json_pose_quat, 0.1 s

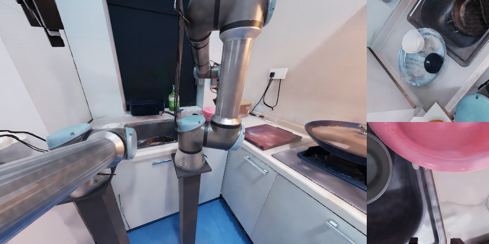R 324 -582 372, -3 -12 -99, -17 -98 12, 34. L -19 169 695, 52 24 -82, -58 -61 -54, 87. Camera -425 -63 607, 89 -25 -38, -26 -97 1
{"right": {"position": [0.324, -0.582, 0.372], "rotation": [0.061, 0.994, -0.087, -0.009], "gripper": 0.034}, "left": {"position": [-0.019, 0.169, 0.695], "rotation": [0.222, -0.876, 0.380, -0.200], "gripper": 0.087}}

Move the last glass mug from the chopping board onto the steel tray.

{"right": {"position": [0.302, -0.676, 0.376], "rotation": [0.061, 0.987, -0.146, -0.009]}, "left": {"gripper": 0.088}}
